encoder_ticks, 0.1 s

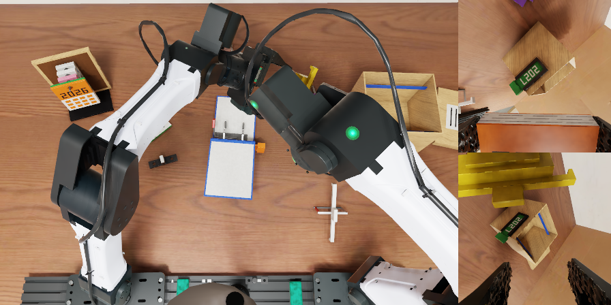R joints 44 81 91 -84 42 -24, 279 -150 318, 60 -35 -72, 63 -34 70, 46. L joints -29 113 93 -32 43 -90, 388 -76 206, 7 -81 -58, 71 -37 60, 80. Camera 3 20 883, 34 0 -94, 0 -100 0
2548,2969,3087,1096,2523,1777,46,1721,3336,3108,1682,2543,1027,80

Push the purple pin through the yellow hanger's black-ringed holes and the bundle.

2525,2958,3053,1134,2501,1779,54,1773,3397,3095,1623,2630,1098,39
